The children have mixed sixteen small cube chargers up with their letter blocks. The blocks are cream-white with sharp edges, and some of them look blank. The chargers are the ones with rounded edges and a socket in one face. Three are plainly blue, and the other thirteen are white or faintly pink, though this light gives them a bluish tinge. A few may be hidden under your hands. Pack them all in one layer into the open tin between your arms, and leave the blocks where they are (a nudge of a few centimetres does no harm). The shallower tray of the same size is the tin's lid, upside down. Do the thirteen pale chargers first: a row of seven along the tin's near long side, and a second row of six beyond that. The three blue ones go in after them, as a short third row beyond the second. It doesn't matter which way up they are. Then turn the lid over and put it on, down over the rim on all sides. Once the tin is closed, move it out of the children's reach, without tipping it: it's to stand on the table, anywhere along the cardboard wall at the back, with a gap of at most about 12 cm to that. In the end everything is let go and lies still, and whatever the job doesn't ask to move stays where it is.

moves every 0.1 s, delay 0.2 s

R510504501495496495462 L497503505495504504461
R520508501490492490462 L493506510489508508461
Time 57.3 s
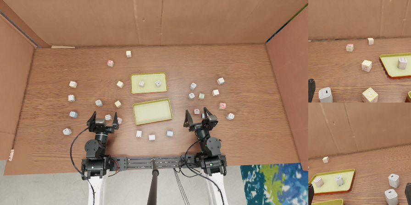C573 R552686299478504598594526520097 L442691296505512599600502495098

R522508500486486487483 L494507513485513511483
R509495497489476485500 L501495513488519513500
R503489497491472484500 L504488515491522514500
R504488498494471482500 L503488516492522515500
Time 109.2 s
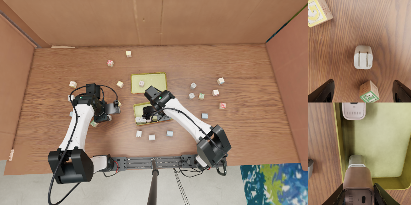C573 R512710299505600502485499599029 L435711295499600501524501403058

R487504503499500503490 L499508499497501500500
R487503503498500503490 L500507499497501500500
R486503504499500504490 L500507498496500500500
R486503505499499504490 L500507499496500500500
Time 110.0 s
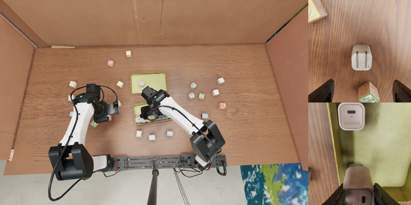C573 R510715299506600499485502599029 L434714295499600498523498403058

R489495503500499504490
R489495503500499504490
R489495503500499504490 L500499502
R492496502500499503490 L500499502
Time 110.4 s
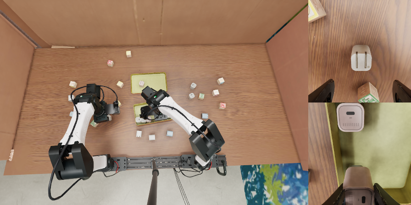C573 R510715299506600499485502599029 L434714295499600497523497403058

R495498500 L500499502
R497499500 L500498501
R498500500 L500498501
L500498502
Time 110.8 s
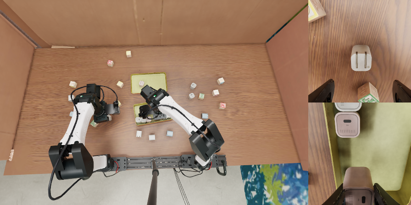C573 R508714300503600499485502599029 L434714295499600497523497403058

L500499502
hold
hold
hold
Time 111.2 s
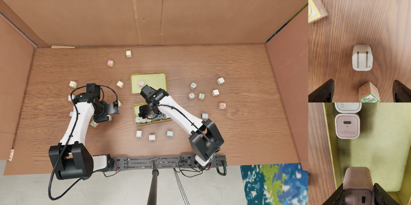C573 R507714300503600498484502599029 L434714295499600498523498403058

R500511500
R501523501
R504530498 L500515498
R509534492496500497490 L499530497500499500500
R510525491496500497490 L499530491
R509519492497500497490 L500535485495499500500
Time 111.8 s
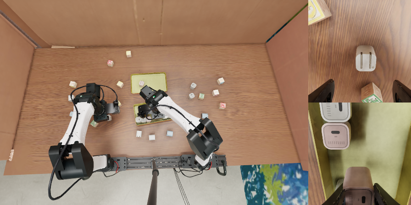C573 R505719302500600501484499599029 L434715297499600501523501403058

R508516493498501498490 L500535490497499500500
R519516489498501498490 L500532490496499500500
R531515484497501497490 L500524488495499499500
R528509486497500497490 L500514490497499499500
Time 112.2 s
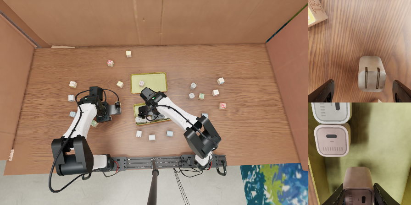C573 R505724302500600501484499599029 L434725297499600501523501403058

R518498495 L500509491
R512497498 L500508490
R511497498 L500508490
R510497498 L500508490
